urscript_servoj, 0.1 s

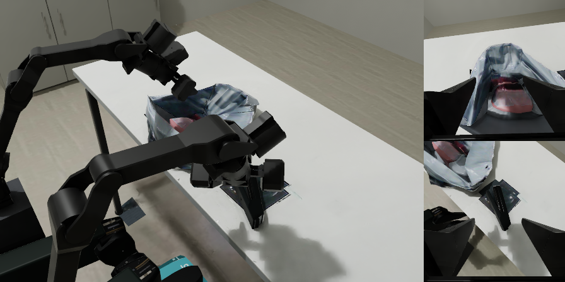R joints -7 110 107 -63 -22 -49, 457 -245 134, 44 32 -84, 70 -71 9, 86. L joints -17 122 123 -46 -16 -8, 556 126 165, 73 5 -68, -1 -100 -9, 86. Camera 58 -688 742, 45 62 -64, 81 -59 0
servoj([-0.1297, 1.9114, 1.8713, -1.0913, -0.3839, -0.8482]) # right
rq_move(0) # right
servoj([-0.2985, 2.1272, 2.1475, -0.8018, -0.2742, -0.1403]) # left
rq_move(0) # left

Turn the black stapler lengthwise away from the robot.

servoj([-0.1279, 1.9518, 1.9061, -1.1085, -0.3847, -0.8895]) # right
servoj([-0.3066, 2.1939, 2.2242, -0.8278, -0.2888, -0.1476]) # left
